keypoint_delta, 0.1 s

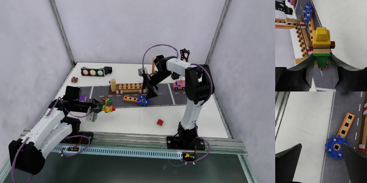R 35 668 695, -79 60 -17, -20 1 98, 86. L -210 706 614, 87 44 21, -28 80 -53, 31. Camera 819, -1 69 73, 100 1 0

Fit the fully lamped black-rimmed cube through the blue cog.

R482505506509509500512518491 L521492522499491515487540477
